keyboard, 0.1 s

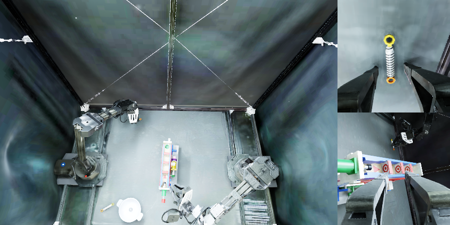R 37 969 103, -62 36 70, 15 -82 56, 22. L -191 1230 564, 1 100 1, -9 -1 100, 35. Camera 1244, 2 89 45, 100 -2 0

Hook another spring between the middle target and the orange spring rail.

R> x1 L> w1 x4
